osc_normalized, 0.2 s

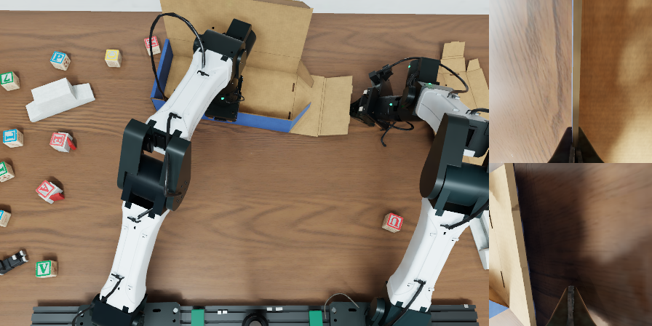R 476 -233 12, 30 65 -70, -12 -70 -70, 0. L 447 65 57, 1 0 -100, 99 -16 1, 2. Camera 40 41 903, 32 -2 -95, 0 -100 2

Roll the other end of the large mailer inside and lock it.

[0.002, 0.003, 0.000, 0.000, 0.000, 0.000, 1.00, -0.006, 0.002, 0.001, 0.005, 0.011, -0.005, 1.00]
